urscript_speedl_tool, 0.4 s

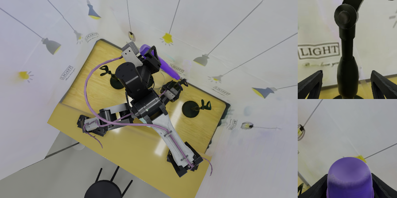R -3 459 228, 21 32 92, 70 -71 9, 49. L 158 735 156, 65 1 76, 76 1 -65, 63. Camera 856, 0 99 10, 100 0 0

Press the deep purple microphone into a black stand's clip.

speedl(in_tool([0.000, 0.000, 0.000, 0.00, 0.00, 0.00]), a=5) # right
rq_move(234) # right
speedl(in_tool([-0.002, 0.000, 0.001, -0.01, 0.00, -0.01]), a=5) # left
rq_move(197) # left
